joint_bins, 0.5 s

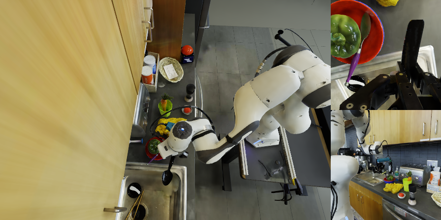R joints 31 7 -10 -131 1 142 -54, 506 205 275, 5 3 -100, -96 29 -4, 17. Camera 532 422 1226, 3 -45 -89, -100 -6 -1

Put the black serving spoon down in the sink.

131 161 140 151 138 139 124 1
